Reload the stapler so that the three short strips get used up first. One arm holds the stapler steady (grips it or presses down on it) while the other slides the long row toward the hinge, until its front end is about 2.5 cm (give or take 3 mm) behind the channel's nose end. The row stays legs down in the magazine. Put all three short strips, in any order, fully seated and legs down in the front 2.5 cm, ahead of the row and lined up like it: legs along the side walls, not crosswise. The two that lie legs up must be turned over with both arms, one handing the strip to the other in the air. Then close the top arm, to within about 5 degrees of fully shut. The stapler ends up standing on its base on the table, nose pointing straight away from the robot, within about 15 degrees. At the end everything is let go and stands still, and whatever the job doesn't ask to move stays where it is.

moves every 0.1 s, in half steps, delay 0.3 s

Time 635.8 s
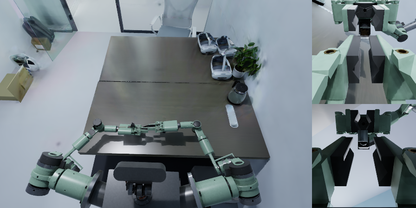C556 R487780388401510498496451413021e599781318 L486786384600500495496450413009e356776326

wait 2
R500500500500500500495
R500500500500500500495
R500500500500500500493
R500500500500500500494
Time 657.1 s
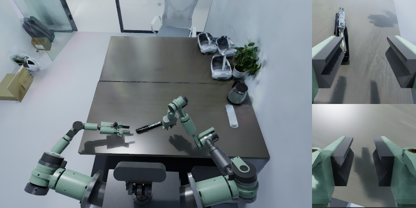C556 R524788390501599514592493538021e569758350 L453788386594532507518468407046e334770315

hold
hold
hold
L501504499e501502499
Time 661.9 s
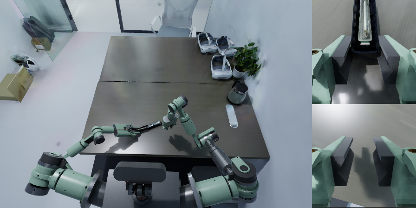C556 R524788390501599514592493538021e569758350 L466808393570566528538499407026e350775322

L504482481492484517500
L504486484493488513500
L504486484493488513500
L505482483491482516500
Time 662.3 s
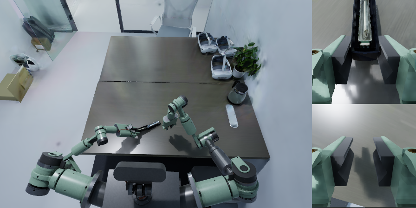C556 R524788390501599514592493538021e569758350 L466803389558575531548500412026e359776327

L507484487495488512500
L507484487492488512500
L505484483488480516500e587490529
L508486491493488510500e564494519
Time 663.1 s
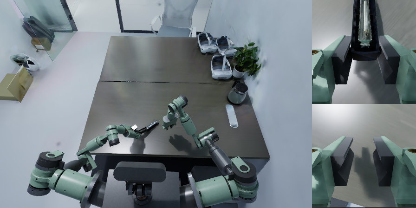C556 R524788390501599514592493538021e569758350 L467797383534589530566500425026e386774338

L514478488482478513500e558454546
L514480488482480513500e547450549
L510482493481480515500
L511482494479478514500
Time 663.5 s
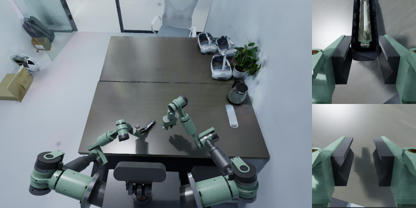C556 R524788390501599514592493538021e569758350 L469793379518596522578499438026e403768345

L512482492481480512500e535452535
L513482495479480511500e523448543
L508484500478480509500
L508484500479478508500
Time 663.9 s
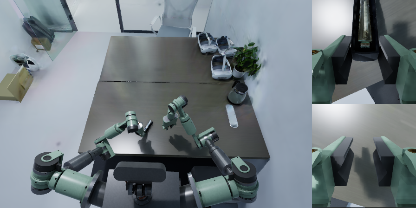C556 R524788390501599514592493538021e569758350 L471790377505599509587500452026e414758352

L508486500479478508500e513454533
L507486501478478507500e502448540
L504486504478478507500
L503488506476478505500
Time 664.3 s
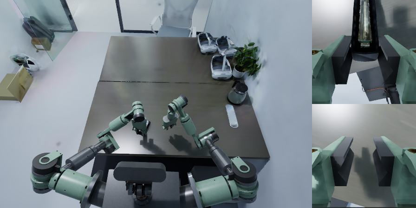C556 R524788390501599514592493538021e569758350 L473787377498600492594500467026e419749358

L503490506476478502500e495460528
L502492507477478504500e487458532
L499494510480486504500
L499498510485492502500
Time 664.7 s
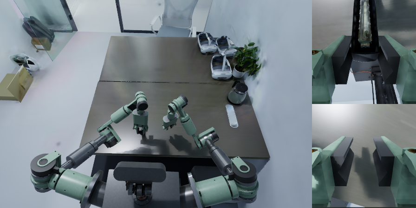C556 R524788390501599514592493538021e569758350 L474785377496597474599500484026e421741364

L500500508486494501500
L500498506490496499500e492474517
L500502503e486482515
L500506503
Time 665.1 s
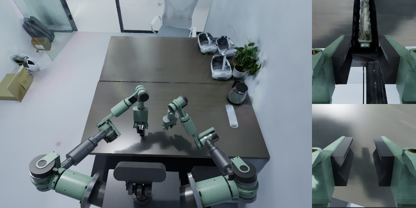C556 R524788390501599514592493538021e569758350 L474784379497592460600500494026e420734369

L500506503
L500506500
L499504499
L500504500e489488509
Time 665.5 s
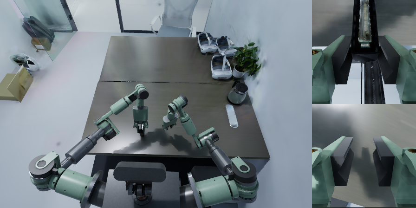C556 R524788390501599514592493538021e569758350 L474785380498590457600500495026e418731371

L500506500e488486510
L500504500
L500502500500500500514
L500500500500500500510
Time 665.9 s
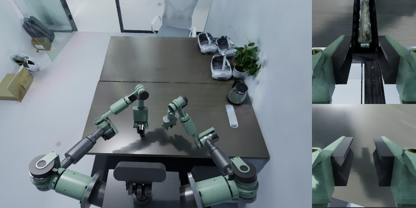C556 R524788390501599514592493538021e569758350 L474786380498590457600500495026e417731371

L500500500500500500508
hold
hold
hold
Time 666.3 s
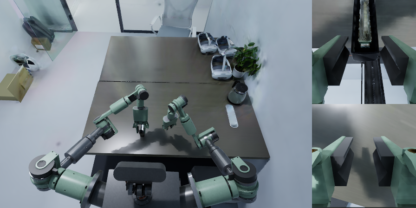C556 R524788390501599514592493538021e569758350 L474786380498590457600500495035e416731372

L500500500514500499500
L500502500528500499500
L500504500531502499500
L499504501531502499500e468514503
L499502501531500499500e468508505
L496504502533500500500
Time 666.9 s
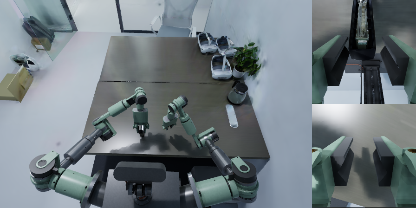C556 R524788390501599514592493538021e569758350 L475786380499595470600499495035e414734371

L499504501531500499500
L499502501531502499500
L499502501531502499500
L500502503532500497500e487506499
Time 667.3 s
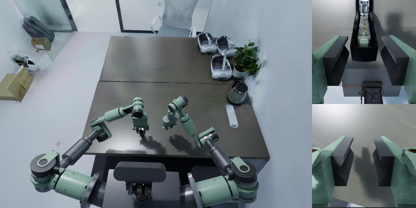C556 R524788390501599514592493538021e569758350 L475786380500600494600500495035e408737371

L500502503532500497500e489502500
L499502501533502500500
L499502501533500500500
L500502503531500499500
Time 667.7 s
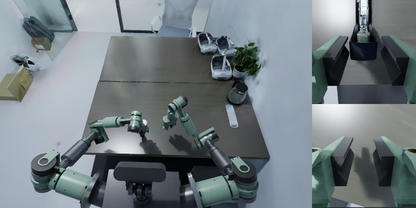C556 R524788390501599514592493538021e569758350 L475787381501598518600500495035e406740369

L500502503531502499500
L499502501531500499500
L499500501531500499500
L500500503533500500500
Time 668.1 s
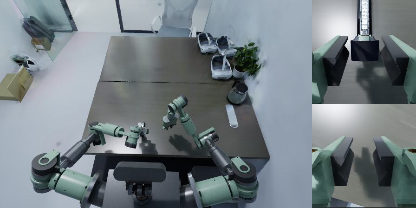C556 R524788390501599514592493538021e569758350 L474787382502590545600500495035e407743367

L501500501517500499495
L500502500503502500495
L500500500500500500490
L500500500500500500490
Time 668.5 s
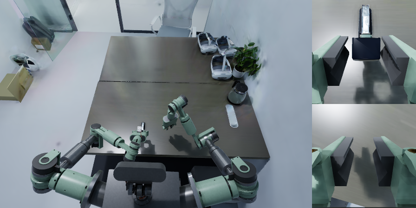C556 R524788390501599514592493538021e569758350 L474788382502580561600501495035e408745366

L500500500500500500490
L500500500500500500490
L500500500500500500495
L500500500500500500495
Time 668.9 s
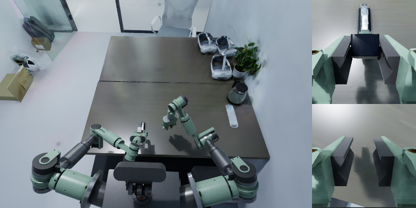C556 R524788390501599514592493538021e569758350 L474788382503579561600500495026e408745365

L500500500500500500495
L500500500500500500505
hold
hold
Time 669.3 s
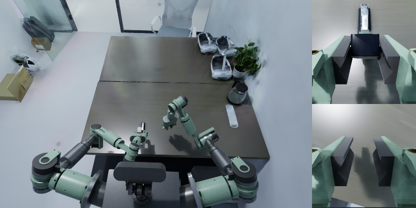C556 R524788390501599514592493538021e569758350 L474788382503579561600500495026e408745365

L500500500500500500509
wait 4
L500494508489500500500
L502488518477500501500
L501488523472500501500
L499490521472500501500
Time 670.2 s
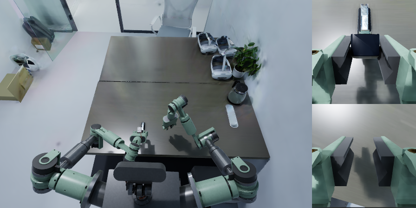C556 R524788390501599514592493538021e569758350 L474788382503580560600500495026e408745366

L501494523473498500500
L502500521473498500500
L501502520472500501500
L501502520472500501500
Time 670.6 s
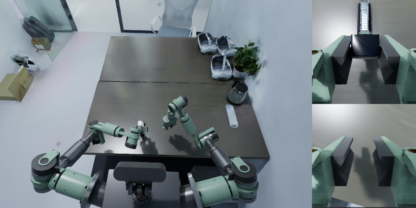C556 R524788390501599514592493538021e569758350 L475786386502591542600500495026e406740369

L501502523472498501500
L502504521472498501500
L501506520473500500500
L501506520473500500500
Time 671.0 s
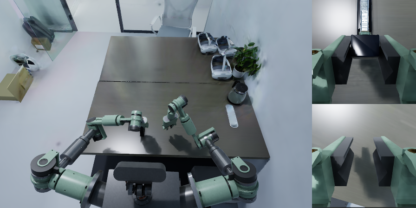C556 R524788390501599514592493538021e569758350 L475786391501598519600500495026e404735373

L502508518472498501500
L502512518472498501500
L504514520486500501500
L504514520e506484505
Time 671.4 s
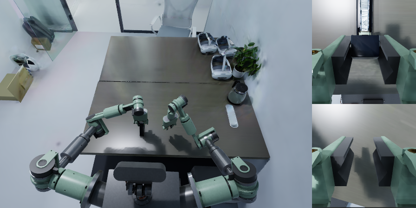C556 R524788390501599514592493538021e569758350 L474788396500600501600500495026e405731375

L502516521e502486504
L501510514
L500512511
L502518515497500500500
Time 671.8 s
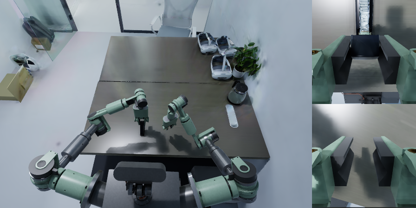C556 R524788390501599514592493538021e569758350 L475791400500600491600500495026e408727376

L502522515
L500514508
L500512508
L500516511
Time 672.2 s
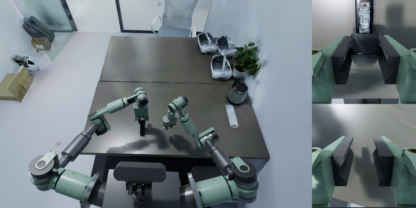C556 R524788390501599514592493538021e569758350 L475794403500600491600500495026e409726376

L500516511
L500512508
L500512506e500490503
L500512506e499490504
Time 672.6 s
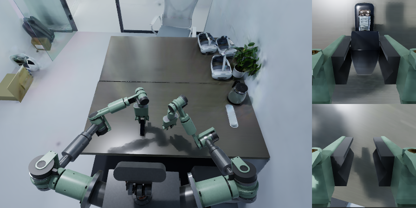C556 R524788390501599514592493538021e569758350 L475797406500600490600500495026e410726376

L503512506
L500512506
L500506503
L500506503
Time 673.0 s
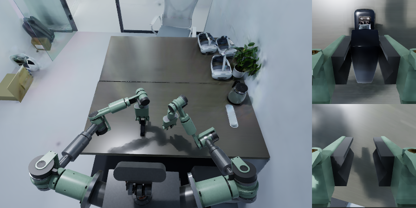C556 R524788390501599514592493538021e569758350 L476800406500599490600500495026e411725376

L499508504
L499508504
L500508503
L500508503
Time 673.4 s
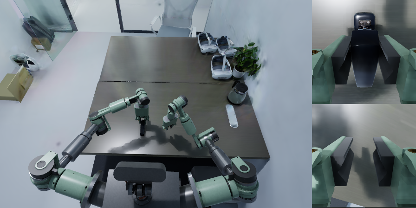C556 R524788390501599514592493538021e569758350 L475801408500599490600500495026e411725376

L501504501e502490504
L501504501e502488504
L503504500
L499504501
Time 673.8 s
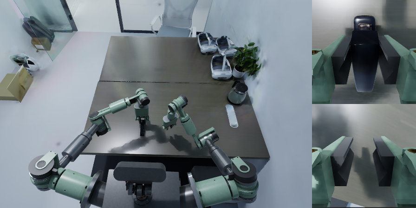C556 R524788390501599514592493538021e569758350 L475803408500599490600500495026e411725375

L500506503
L500504503
L500504500
L500504500
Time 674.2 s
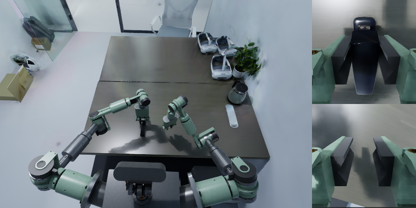C556 R524788390501599514592493538021e569758350 L476804408500599490600500495026e411725376

L500504500
L500506500
L500504500
L500504500e502490504
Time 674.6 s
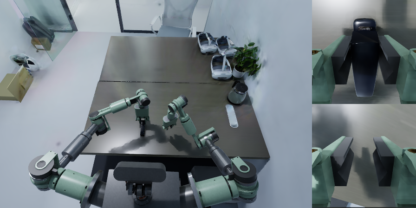C556 R524788390501599514592493538021e569758350 L476805409500599490600500495026e411725376

L500506500e502490504
L500506500
hold
hold
hold
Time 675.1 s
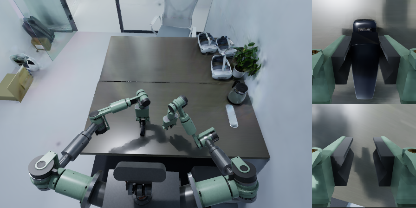C556 R524788390501599514592493538021e569758350 L476806409500600490600500495026e411724376

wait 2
L500500500497500500516
L500500500497500500516
L501500499500500500512
hold
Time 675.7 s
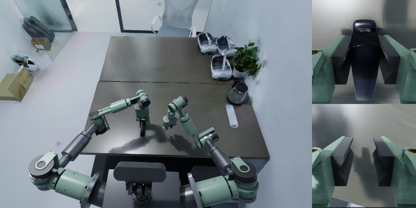C556 R524788390501599514592493538021e569758350 L475807409500599489600500495029e411724376

hold
hold
hold
L500488500500500500515
